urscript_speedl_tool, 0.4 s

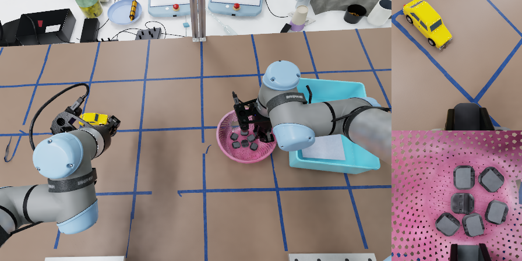R 178 734 325, 0 100 0, -20 0 98, 23. L -296 640 298, -10 83 55, 68 -35 65, 25. Camera 806, -4 91 42, 100 5 0

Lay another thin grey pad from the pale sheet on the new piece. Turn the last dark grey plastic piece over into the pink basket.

speedl(in_tool([0.005, -0.002, 0.006, 0.00, 0.00, 0.00]), a=5) # right
rq_move(219) # right
speedl(in_tool([0.000, 0.000, 0.000, 0.00, 0.00, 0.00]), a=5) # left
rq_move(255) # left
